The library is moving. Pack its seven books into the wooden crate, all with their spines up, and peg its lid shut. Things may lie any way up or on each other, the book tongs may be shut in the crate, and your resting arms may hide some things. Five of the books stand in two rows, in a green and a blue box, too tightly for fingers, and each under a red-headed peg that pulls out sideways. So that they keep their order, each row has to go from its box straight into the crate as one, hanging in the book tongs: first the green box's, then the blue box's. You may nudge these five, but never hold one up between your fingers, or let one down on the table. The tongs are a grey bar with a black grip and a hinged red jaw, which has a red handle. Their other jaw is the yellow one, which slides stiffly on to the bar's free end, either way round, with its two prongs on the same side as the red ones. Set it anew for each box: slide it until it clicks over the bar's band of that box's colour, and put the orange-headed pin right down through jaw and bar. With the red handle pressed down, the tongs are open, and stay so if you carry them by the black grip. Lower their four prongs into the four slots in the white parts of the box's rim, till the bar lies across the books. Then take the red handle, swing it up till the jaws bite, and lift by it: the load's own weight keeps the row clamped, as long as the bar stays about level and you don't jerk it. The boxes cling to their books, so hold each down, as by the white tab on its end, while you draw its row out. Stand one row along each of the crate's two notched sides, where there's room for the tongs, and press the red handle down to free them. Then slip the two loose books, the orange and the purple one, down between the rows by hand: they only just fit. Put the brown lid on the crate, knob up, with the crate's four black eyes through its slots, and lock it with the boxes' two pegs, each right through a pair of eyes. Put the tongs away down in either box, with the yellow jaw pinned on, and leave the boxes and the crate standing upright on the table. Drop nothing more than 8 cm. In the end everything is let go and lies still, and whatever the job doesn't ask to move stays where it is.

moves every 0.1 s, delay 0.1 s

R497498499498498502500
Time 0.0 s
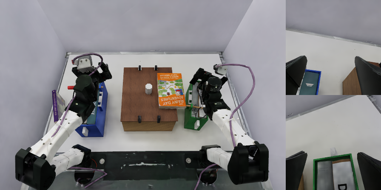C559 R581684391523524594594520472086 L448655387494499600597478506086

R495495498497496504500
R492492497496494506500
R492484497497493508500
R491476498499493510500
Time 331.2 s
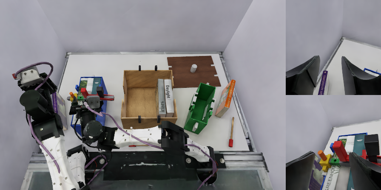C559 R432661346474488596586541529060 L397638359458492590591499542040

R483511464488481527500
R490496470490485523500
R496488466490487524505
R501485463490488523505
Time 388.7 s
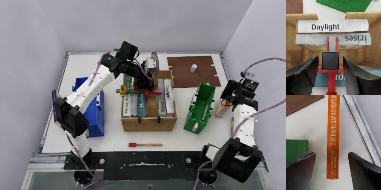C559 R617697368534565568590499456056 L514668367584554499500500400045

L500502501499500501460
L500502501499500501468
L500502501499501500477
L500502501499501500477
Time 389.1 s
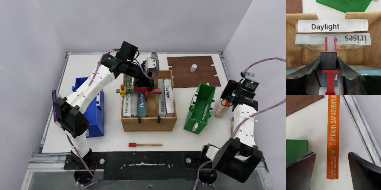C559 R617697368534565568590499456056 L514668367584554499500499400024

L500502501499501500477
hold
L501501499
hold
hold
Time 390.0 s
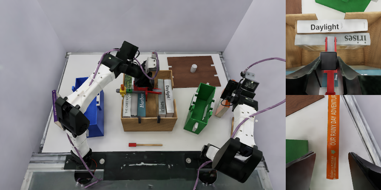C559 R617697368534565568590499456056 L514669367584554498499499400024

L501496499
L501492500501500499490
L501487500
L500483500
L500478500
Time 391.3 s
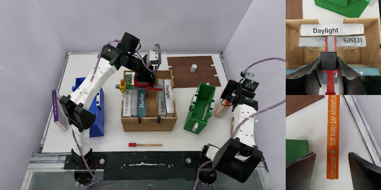C559 R617697368534565568590499456056 L515659368583555497499496400024

L492463499503497498490
L480464505504489498490
L468466509504482498490
L468472508504482499490
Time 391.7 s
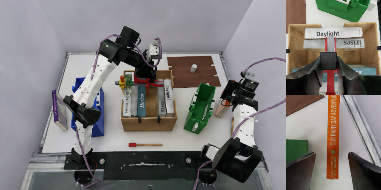C559 R617697368534565568590499456056 L513654369583556499501496400024

L461464512507478498490
L460454514511476496490
L467457511510479495490
L462457514511476495490
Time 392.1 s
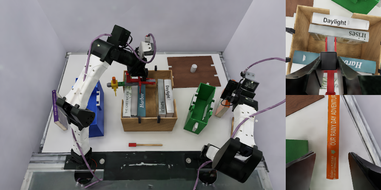C559 R617697368534565568590499456056 L503652373580559513520495402024

L460459517511474495490
L467465514510478495490
L463463515511476495490
L460461516513474495490
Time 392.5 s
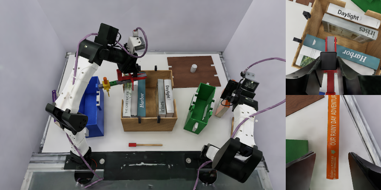C559 R617697368534565568590499456056 L494649377576559528537496407024

L468464512512478495490
L462462512513475495490
L459461513514474494490
L452463513514470494490
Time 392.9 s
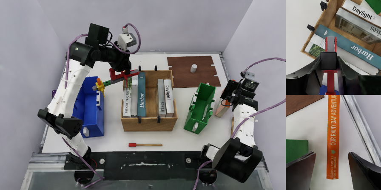C559 R617697368534565568590499456056 L485647379569559542553498415024

L446462513515467494490
L445461512516466494490
L446462511517466494490
L446464512517466494490
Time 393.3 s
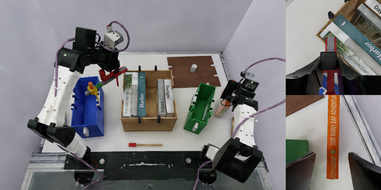C559 R617697368534565568590499456056 L470646381555558561574501433024

L445467512517465494490
L444468512517465494490
L443469511518465494490
L442469509518465494490
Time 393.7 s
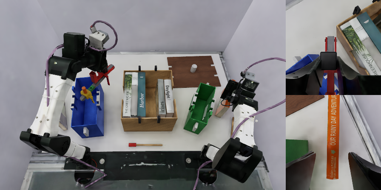C559 R617697368534565568590499456056 L455647383536556575590502456024

L441469508519465494490
L456467507518473495490
L459470505517475496490
L463472504517477496490
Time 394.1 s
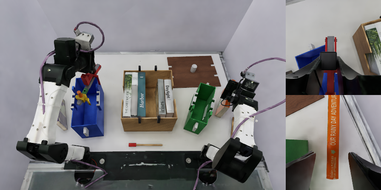C559 R617697368534565568590499456056 L443648383517553583598503478024

L462476503516477496490
L468474502515480497490
L473471502516482497490
L477471502516484497490
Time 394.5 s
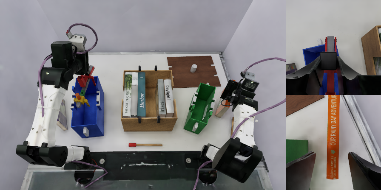C559 R617697368534565568590499456056 L435650383506554584600502492024

L477473501516485497490
L477473501515486498490
L479472502516487498490
L481471502516487498490
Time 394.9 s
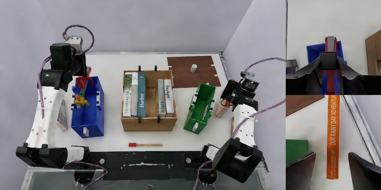C559 R617697368534565568590499456056 L432652383501554584600501499024

L481472502516487498490
L481471502515487499490
L483470502516489499490
L485469502516490499490
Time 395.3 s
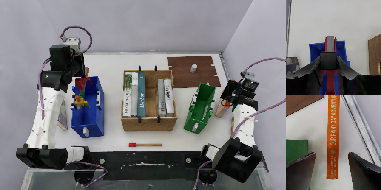C559 R617697368534565568590499456056 L430654382496554584600501503024

L487469502516491499490
L488467503515492499490
L489467503515492499490
L489467503515492499490
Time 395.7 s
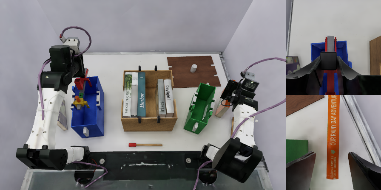C559 R617697368534565568590499456056 L429654382495553584600501505024

L491468503515493499490
L494473504513495499490
L497483506509498500490
L499494508504499500490
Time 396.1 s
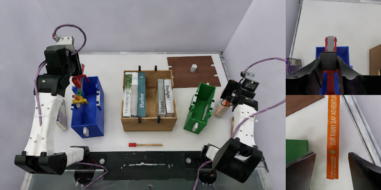C559 R617697368534565568590499456056 L426645381490543590599499511024

L500501507
L501505505
L501506504
L501505503
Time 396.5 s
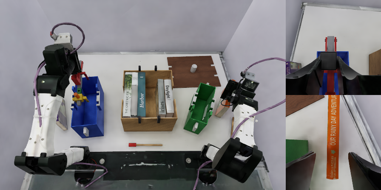C559 R617697368534565568590499456056 L426645383489541591599499512024

L501503501
hold
hold
hold
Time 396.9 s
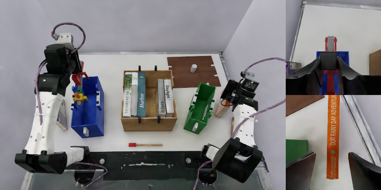C559 R617697368534565568590499456056 L426646384489542590599500512024

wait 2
L502508491497501500490
L504515483494501500490
L504525477492501500490
L505529472491501500490
L504536477493501500490
L504541484496501500490
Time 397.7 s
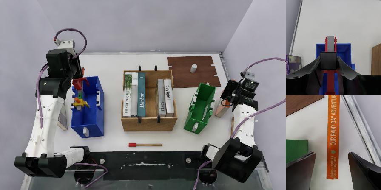C559 R617697368534565568590499456056 L426654378489548587599501512024

L505546491
L505544498
L505538503503501499490
L505533505506501499490
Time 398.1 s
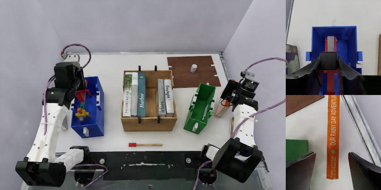C559 R617697368534565568590499456056 L426672374489555583599502512024

L505532506506501499490
L505532505507501499490
L505518505506501499490
L505513505506501499490
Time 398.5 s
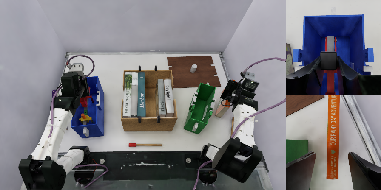C559 R617697368534565568590499456056 L426687374489555583599502512024

L505509506507501499490
L505512505506501499490
L505517503504501499490
L505508503503501499490
